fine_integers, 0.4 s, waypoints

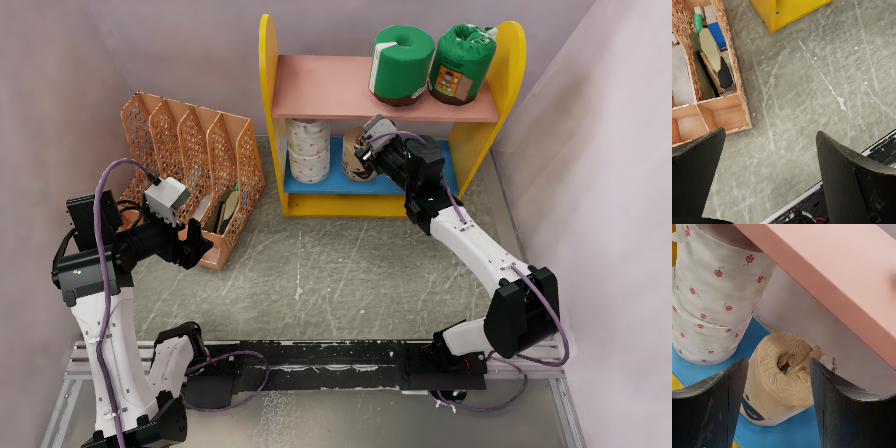R 421 -99 329, 81 58 -3, 54 -73 42, 50. L 191 257 298, 70 -49 -52, -56 -83 2, 75. Camera -175 -5 946, 52 -3 -86, -1 -100 3
42077,-9942,32857,-18687,-10982,-20930,5043,19117,25662,29766,23987,-7234,13376,7538

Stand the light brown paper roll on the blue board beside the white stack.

37097,-12615,32268,-19080,-10932,-20437,5053,19118,25662,29762,23974,-7244,13374,7634
